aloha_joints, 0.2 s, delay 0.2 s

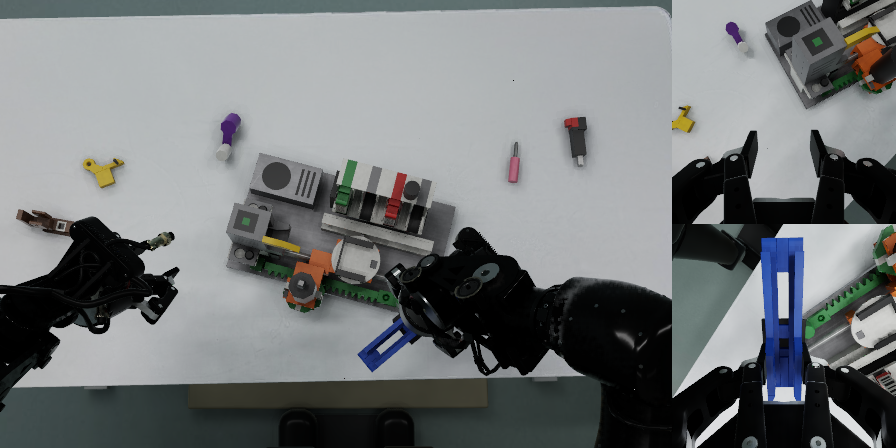R joints 115 -3 -44 93 59 -15 -35, 290 -89 125, -1 0 -100, 79 61 -1, 33. L joints -116 56 62 -106 79 -8 -9, 363 263 173, 39 -33 -86, -69 -72 -4, 51. Camera 186 27 1243, 21 0 -98, -1 -100 0
[-2.025, 0.984, 1.090, -1.858, 1.384, -0.134, -0.159, 0.58, 2.010, -0.044, -0.776, 1.624, 1.034, -0.264, -0.615, 0.37]

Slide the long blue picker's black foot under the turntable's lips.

[-1.558, 0.912, 0.993, -1.844, 1.610, 0.492, -0.064, 0.58, 2.000, -0.087, -0.888, 1.504, 0.639, 0.159, -0.650, 0.00]
